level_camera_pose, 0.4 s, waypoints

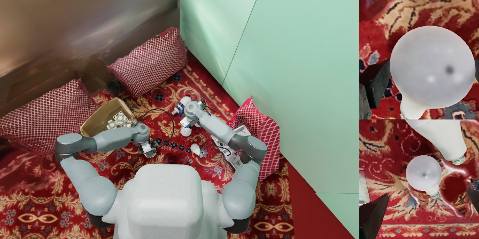R 131 1416 428, 16 98 13, -66 1 75, 88. L -166 1474 236, 9 98 -18, -91 0 -42, 80. Camera 1524, 1 96 29, 100 -1 0
R533854357516598513434501575088 L459869309509598482409500458080

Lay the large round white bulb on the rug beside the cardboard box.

L458872309508598481409500458093
